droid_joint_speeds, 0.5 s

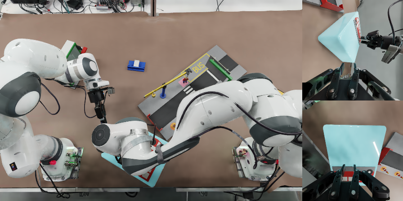R joints 63 37 32 -90 -16 112 37, -21 114 148, -9 -19 -98, 89 -45 0, 30. L joints -63 16 34 -143 -45 91 79, 127 272 140, -88 -25 -41, -39 -11 91, 34. Camera -80 21 1045, 34 1 -94, 0 -100 -1

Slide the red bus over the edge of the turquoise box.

[-0.06, -0.30, 0.09, -0.41, 0.14, 0.17, 0.03, 0.64, 0.00, 0.00, 0.00, 0.00, 0.00, 0.00, 0.00, 0.59]
